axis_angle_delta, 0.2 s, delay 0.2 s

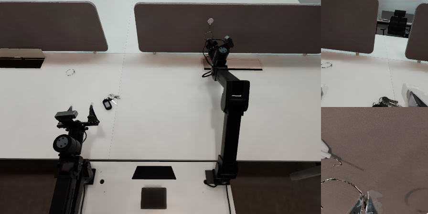R 698 -310 172, 100 6 -2, 2 -56 -83, 4. L 243 311 196, 100 4 5, 4 -99 10, 86. Camera -135 -25 864, 50 0 -87, 0 -100 1

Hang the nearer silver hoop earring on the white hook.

right position: 0.3 -0.2 1.2; rotation: 0.31 -0.90 -0.30 1.9; gripper: 0.0
left position: 0.0 0.0 0.0
